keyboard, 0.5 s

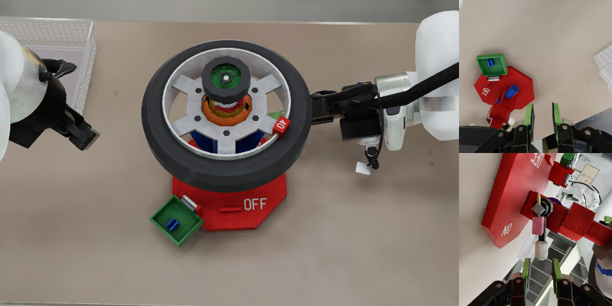R 73 770 477, -97 24 -4, -20 -88 -43, 28. L -212 642 382, 18 96 23, -74 -2 67, 24. Camera 861, -1 88 47, 100 1 0

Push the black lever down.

R> d17 r4 w1
